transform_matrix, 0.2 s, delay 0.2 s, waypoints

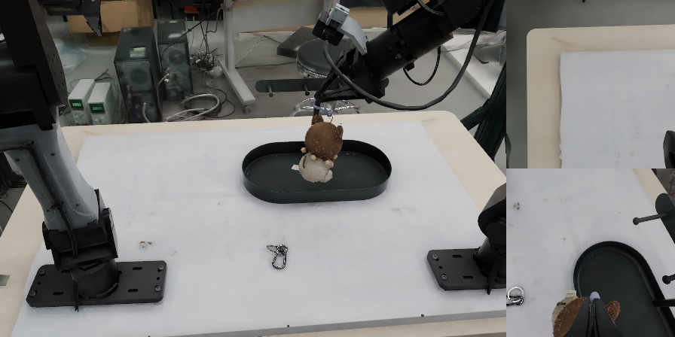R 179 -44 228, 22 70 -68, 96 -28 3, 2. L 276 361 303, 46 1 -89, 1 -100 -1, 98. Camera -392 93 557, 77 -4 -64, -5 -100 0
right matrix: 0.173 0.960 0.221 0.179 0.660 -0.279 0.697 -0.044 0.731 0.025 -0.682 0.228; gripper: 0.002
left matrix: 0.886 0.014 0.464 0.276 0.010 -1.000 0.012 0.361 0.464 -0.006 -0.886 0.303; gripper: 0.098

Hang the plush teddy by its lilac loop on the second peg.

right matrix: 0.056 0.998 0.020 0.207 0.595 -0.050 0.802 -0.040 0.802 -0.033 -0.597 0.207; gripper: 0.000
left matrix: 0.886 0.014 0.464 0.276 0.010 -1.000 0.012 0.361 0.465 -0.006 -0.886 0.303
